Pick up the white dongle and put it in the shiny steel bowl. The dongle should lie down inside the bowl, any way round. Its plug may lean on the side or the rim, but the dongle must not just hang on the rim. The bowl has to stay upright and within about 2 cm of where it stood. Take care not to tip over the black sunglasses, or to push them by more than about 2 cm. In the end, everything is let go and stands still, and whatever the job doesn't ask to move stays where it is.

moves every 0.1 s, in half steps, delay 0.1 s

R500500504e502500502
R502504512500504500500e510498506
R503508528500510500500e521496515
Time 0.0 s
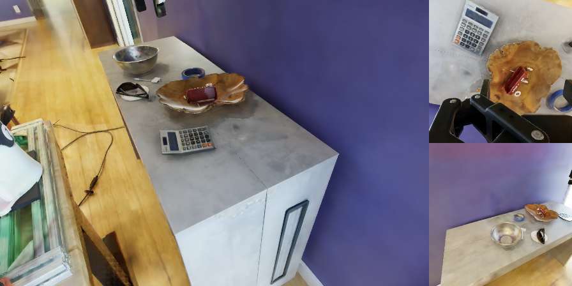C540 R464535405504600503436500577088e375427330

R506512548500516502500e537494525
R509518568500524502500e553494538
R511526588500528502500e566494553
R510534604500534502500e578498565
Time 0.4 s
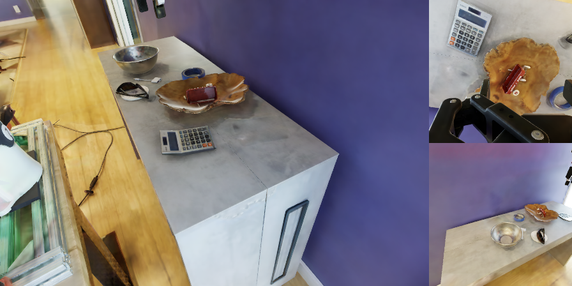C540 R463536410504600503441500581088e379427333

R507544618500538504500e585502577
R503554628500542504500e591508588
R499562638500544504500e592514598
R492572644500546504500e592522604
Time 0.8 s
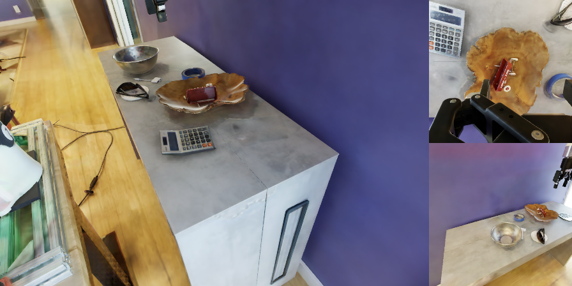C540 R462542425502600503457498590088e389427342

R484580648498548506500e590532612
R476588647498550506500e586540615
R468594647498550506500e578548617
R460598643498550506500e569556619
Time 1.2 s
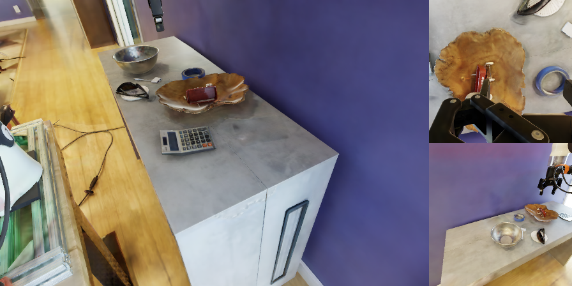C540 R457553445499600503479497598088e400431356

R455602636498548506500e560562616
R451602628498548506500e552566612
R447600618498546506500e542568604
R446596606496544504500e534568595
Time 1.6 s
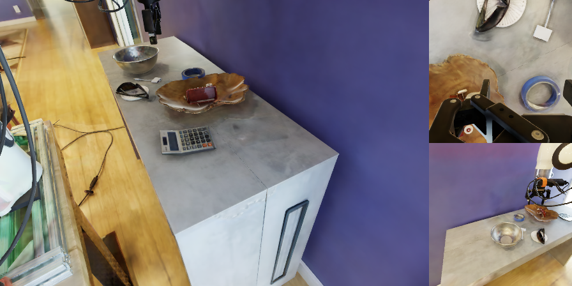C540 R448568464496600503502497600088e408438371

R448588592496540504500e527566585
R453580580498534504500e519562575
R461566567498530502500e514554561
R472552553498524502500e510544546
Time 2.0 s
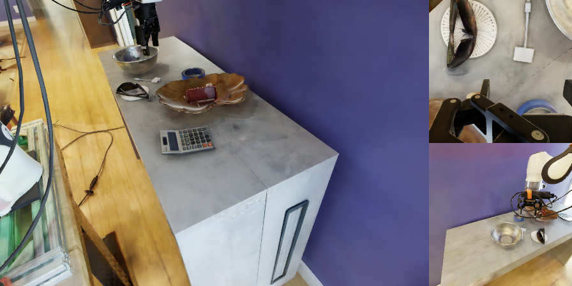C540 R438581476493600502521499598088e411446383

R483534537498518500500e507532532
R495518526500512498500e505520518
R501508516500508498500
R506502510
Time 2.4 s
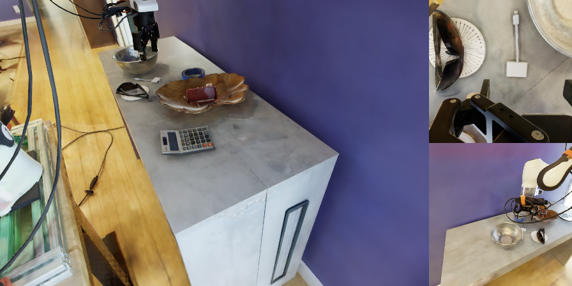C540 R434586481492600502528501596088e412451388

R506500508
R504500506
R504500504
hold
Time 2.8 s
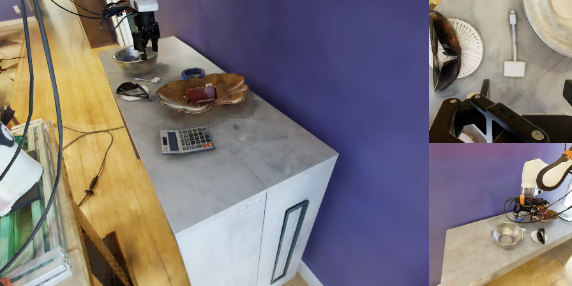C540 R435586481492600502529500596088e412451388

hold
hold
hold
hold
